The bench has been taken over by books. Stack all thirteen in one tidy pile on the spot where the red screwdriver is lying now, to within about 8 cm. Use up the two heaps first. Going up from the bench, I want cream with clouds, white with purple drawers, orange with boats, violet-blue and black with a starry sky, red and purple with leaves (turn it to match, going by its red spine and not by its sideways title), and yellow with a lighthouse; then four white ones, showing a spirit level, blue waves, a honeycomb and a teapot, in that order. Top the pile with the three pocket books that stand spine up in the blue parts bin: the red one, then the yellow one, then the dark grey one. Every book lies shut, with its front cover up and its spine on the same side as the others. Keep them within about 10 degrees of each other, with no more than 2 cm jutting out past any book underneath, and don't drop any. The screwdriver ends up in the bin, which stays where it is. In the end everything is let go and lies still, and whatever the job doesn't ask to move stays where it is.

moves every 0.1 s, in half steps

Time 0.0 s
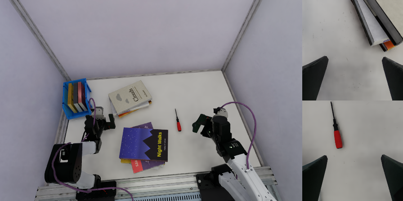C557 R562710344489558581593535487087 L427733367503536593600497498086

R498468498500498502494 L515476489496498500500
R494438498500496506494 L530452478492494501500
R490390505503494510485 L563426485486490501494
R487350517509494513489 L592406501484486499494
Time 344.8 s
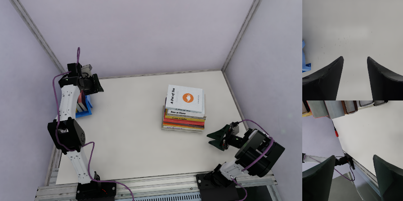C557 R575725332427541554530591473061 L419703398521577561596471504036

L402496549516484527500
L419494544514486523500
L413498542512484525500
L413498540512484527500
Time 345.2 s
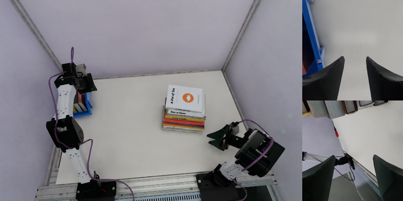C557 R575725332427541554530591473061 L408706402512577563597478508034

L402496545514482529500
L421494540512486525500
L413496538512484525500
L415496536512484525500
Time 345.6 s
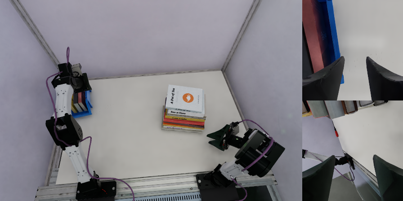C557 R575725332427541554530591473061 L398709405503576565598486512034

L419494538512484525500
L423492537510484523500
L438488532511486521500
L448490526509488519500
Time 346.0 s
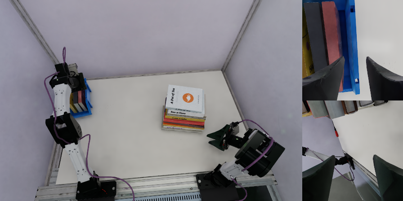C557 R575725332427541554530591473061 L389711409496575566598492516034

L454490521509488519500
L458490521509488519500
L458490521509488517500
L460490521509488517500
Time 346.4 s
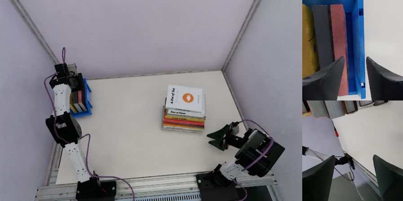C557 R575725332427541554530591473061 L387712409492575566598495518034

L461492519509488515500
L460492521509488515500
L462488519509488515500
L469486518507490513500
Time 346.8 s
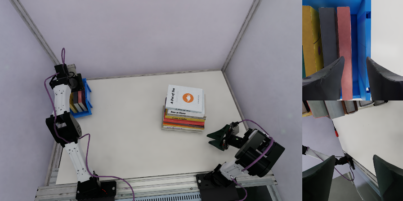C557 R575725332427541554530591473061 L384714410489575565598497520034

L473484516507492513500
L477480514507492511500
L479480513507492511500
L479478513507492511500
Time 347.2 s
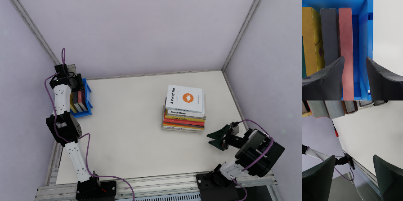C557 R575725332427541554530591473061 L383714411488575565598498520034

L479478513507492511500
L483480511507492509500
L487488509506494506500
L494494506
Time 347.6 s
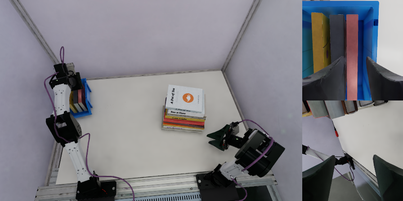C557 R575725332427541554530591473061 L381712412483572567597502523034

L500496502
hold
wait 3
L504506498
L506512500
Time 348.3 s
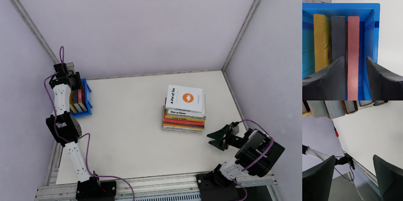C557 R575725332427541554530591473061 L380712412482571568597502524034

L508516501
L506524496
L506530494
L507524492
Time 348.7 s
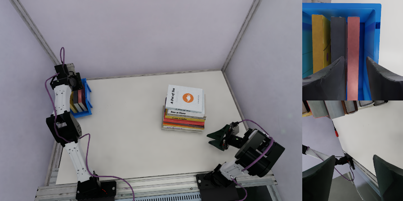C557 R575725332427541554530591473061 L380714413482571568597502524034

L506514494
L506508494
L506504494
L507506492
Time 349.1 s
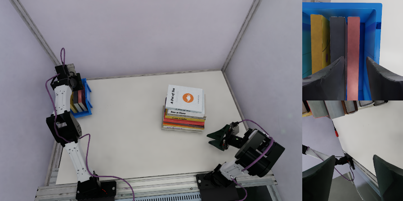C557 R575725332427541554530591473061 L380715413482571568597502524034

L507506492
L507502492
L506496496
L504490498
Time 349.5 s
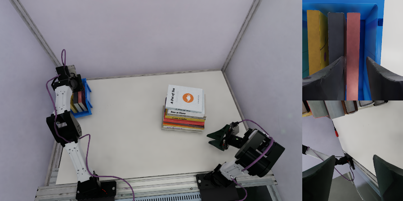C557 R575725332427541554530591473061 L381717412482573566597502524034

L504488498
L504486500
L504486500
L504488500
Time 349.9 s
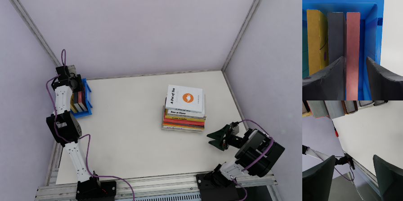C557 R575725332427541554530591473061 L381717412482572567597502524034

L502490500
L502494500
hold
hold
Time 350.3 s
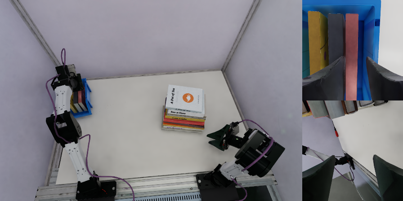C557 R575725332427541554530591473061 L381715412482572567597502524034

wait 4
L502504500
L502504500
L502506500
L500510500
L500514500
L500518500
L500518502
L498510504
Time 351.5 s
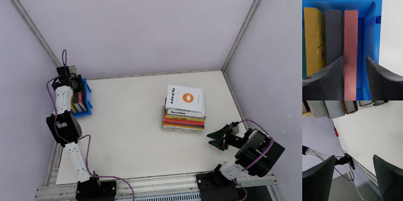C557 R575725332427541554530591473061 L382717412482573566597502524034

L498504506
L498504504
L500504504
L500504502
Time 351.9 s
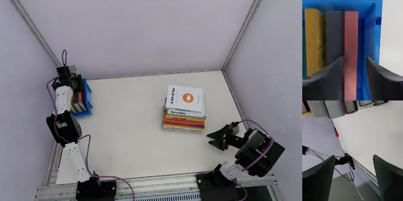C557 R575725332427541554530591473061 L381718412482572567597502524034

L500504502
L500504502
L500504502
L500504502
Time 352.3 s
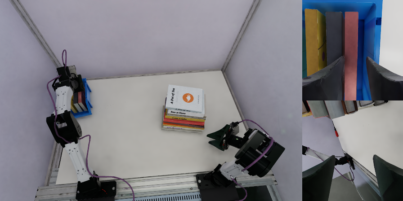C557 R575725332427541554530591473061 L381718412482572567597502524034

L500504500
hold
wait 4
L500506500
L500510500
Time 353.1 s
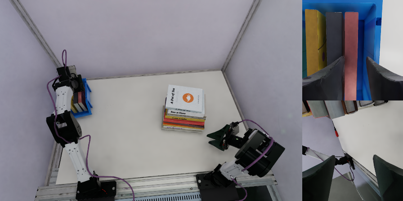C557 R575725332427541554530591473061 L381718412482572567597502524034

L500514500
L500516500
L500520500
L500524500
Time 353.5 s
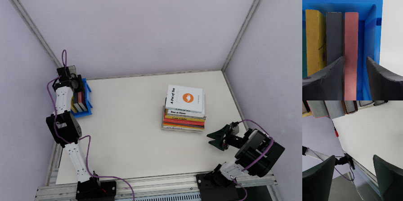C557 R575725332427541554530591473061 L381718412481571568597502524034

L500528500498502498495
L500526500498502498495
L498522502498500500493
L498520502
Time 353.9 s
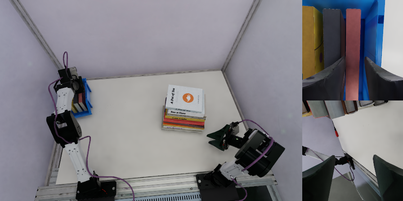C557 R575725332427541554530591473061 L381721412481571568597502525028

L498516502
L498516500
L500514500
L500514500
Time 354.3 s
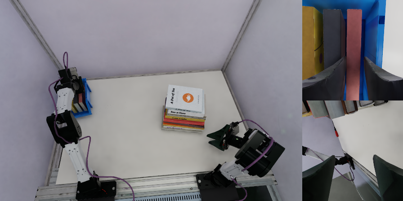C557 R575725332427541554530591473061 L381721412481571568597502525026

L500512500
L500512500
L500512500
L500512500
L500510500
L500510500
L500508500
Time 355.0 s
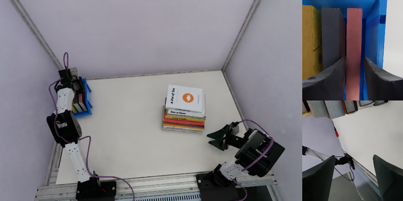C557 R575725332427541554530591473061 L381722412481572567597502525026

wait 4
L500496500
hold
hold
L500496500
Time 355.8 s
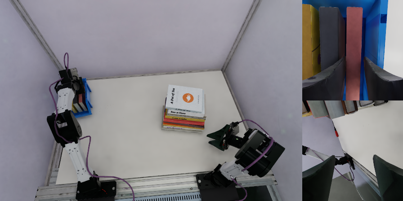C557 R575725332427541554530591473061 L381723412481572567597502525026

hold
hold
L500496500502502498474
L500496500502502500474
L500498500502502500481
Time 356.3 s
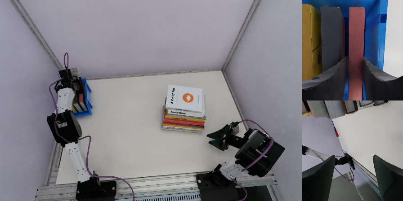C557 R575725332427541554530591473061 L381723412481572567597502524020

L500498500502500500481
L500498500502500498481
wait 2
L502478500
L500458498504500502490
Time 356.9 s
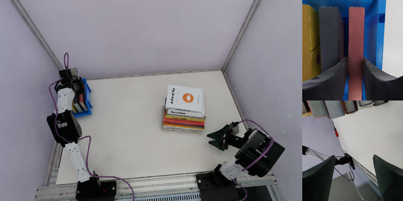C557 R575725332427541554530591473061 L382723412482572567597502524020

L500424496506500502490
L501388492510500503490
L501352488514500503490
L501320488522500506490
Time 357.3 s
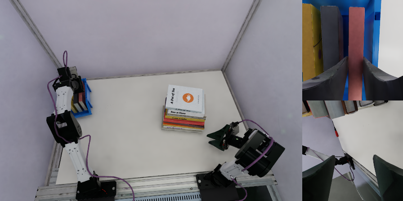C557 R575725332427541554530591473061 L383718411484574566597501523020

L501340490522498508490
L503326480524498508490
L501358484520498507490
L502348478520498507490
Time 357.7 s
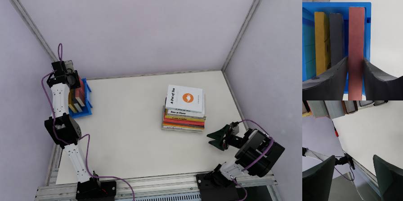C557 R575725332427541554530591473061 L383704410483571569597501523020

L501374482518498507490
L501394484516498507490
L501414488516498505490
L499424492516498505490
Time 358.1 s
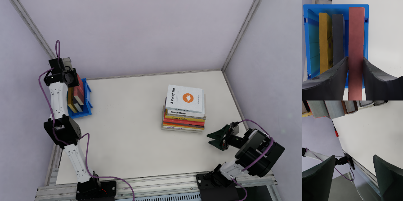C557 R575725332427541554530591473061 L384699408483570569597501523020

L496424494516498507490
L496422496518498507490
L498428498516498507490
L496440500514498505490
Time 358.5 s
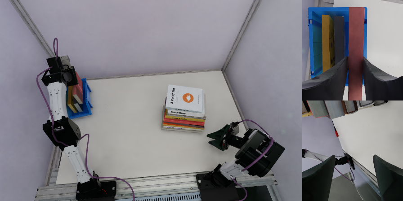C557 R575725332427541554530591473061 L384692407482567572597501523020

L496464504510498505490
L494496504
L496518504
L494524506
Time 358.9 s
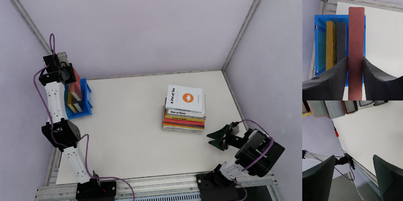C557 R575725332427541554530591473061 L384686407481563575597502523020

L494524506
L496524506
L498522506
L498522506
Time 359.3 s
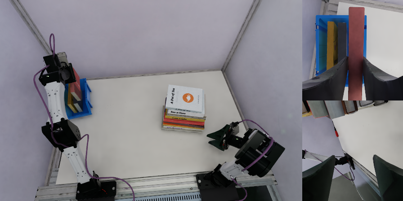C557 R575725332427541554530591473061 L384686407480563575597502524020

L498522504
L500520504
L500516504
L500512502
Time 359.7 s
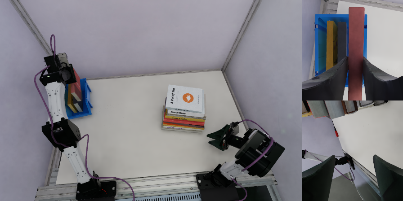C557 R575725332427541554530591473061 L383688408480564574597502524020

L500508502
hold
hold
hold
R482480501503506490500 L525496484505496492490
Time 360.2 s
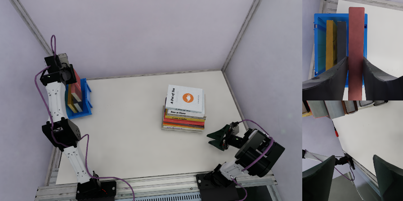C557 R574725332427541554530591472061 L383689408480564574597502524020

R466458504503512480500 L550492470511492485490
R464454505506512478500 L555486462511490483490
R461450515506514476500 L567440461521490482490
R458460523497518484500 L574396473535488483490
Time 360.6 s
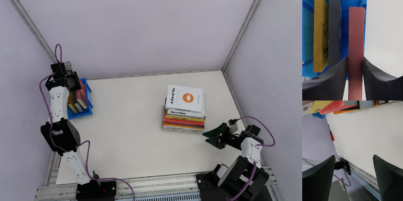C557 R566716332433545559540589479061 L388698401482569570595495530020

R446462524491520485500 L584394470538488477490
R466468526495522486500 L578410476532492478490
R471462536497528490500 L580424476528492474490
R471464542496532494500 L574438473526492472490
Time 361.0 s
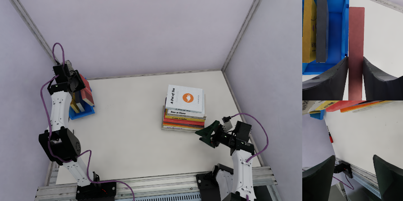C557 R556709332436549560545586478061 L399690398483562577593483534020

R455458543498532494500 L577448461524490468490
R475464542502530494500 L565448467522494474490
R480452549510538499500 L568436469526494474490
R480440553516542503500 L572430471528494472490
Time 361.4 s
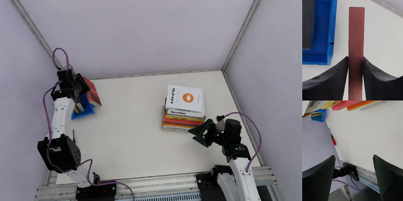C557 R547706332440552561545585473061 L407689392487560579588470537020

R464426552524542506500 L583436462528492468490
R476430548526536506500 L568442469524496476490
R486424555529542512500 L569442467526494474490
R488420555531546518500 L569444465528492472490
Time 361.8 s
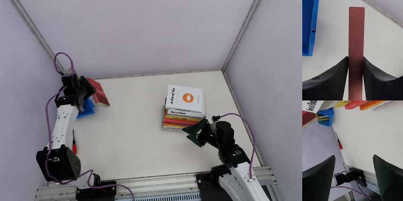C557 R540701332444547568541587474061 L417686387491555583583457537020

R478416549532544522500 L575452455528490468490
R475412540536542529500 L586450450529490466490
R485416545534548533500 L586442454533488464490
R489424545532548534500 L579442458535486466490
